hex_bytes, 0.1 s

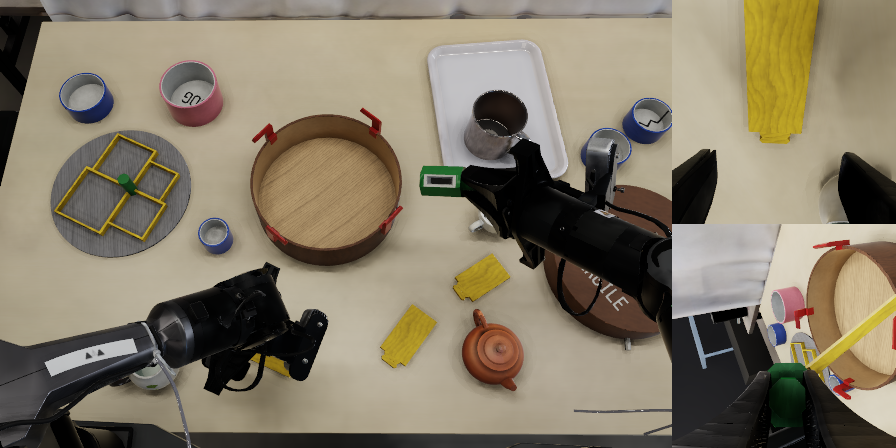R 146 591 286, -63 45 63, 25 89 -38, 18. L -135 769 157, -21 97 10, -40 1 -92, 67. Camera 849, -1 93 37, 100 1 0

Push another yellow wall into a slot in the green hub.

7FF805800800800800FFA800800800800800800512
